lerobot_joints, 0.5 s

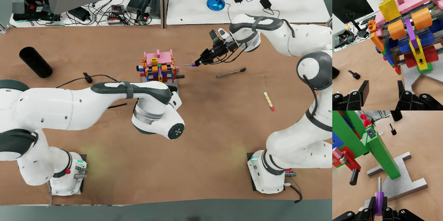R joints -15 30 33 -110 50 120 -93, 528 -177 191, -26 82 -52, 90 1 -44, 15. L joints -64 5 -17 -122 56 99 -96, 303 89 293, 78 34 -53, 9 -90 -44, 47. Camera -177 3 1172, 39 0 -92, -1 -100 0
{"right_j1.pos": -14.9, "right_j2.pos": 30.1, "right_j3.pos": 33.0, "right_j4.pos": -109.6, "right_j5.pos": 49.5, "right_j6.pos": 119.5, "right_j7.pos": -92.6, "right_grip.pos": 18, "left_j1.pos": -63.9, "left_j2.pos": 4.9, "left_j3.pos": -16.6, "left_j4.pos": -122.1, "left_j5.pos": 56.3, "left_j6.pos": 99.0, "left_j7.pos": -96.2, "left_grip.pos": 55}

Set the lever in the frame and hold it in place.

{"right_j1.pos": -6.9, "right_j2.pos": 40.2, "right_j3.pos": 33.1, "right_j4.pos": -90.7, "right_j5.pos": 44.2, "right_j6.pos": 108.0, "right_j7.pos": -72.3, "right_grip.pos": 0, "left_j1.pos": -60.1, "left_j2.pos": -2.0, "left_j3.pos": -14.4, "left_j4.pos": -126.5, "left_j5.pos": 46.1, "left_j6.pos": 99.3, "left_j7.pos": -78.0, "left_grip.pos": 56}
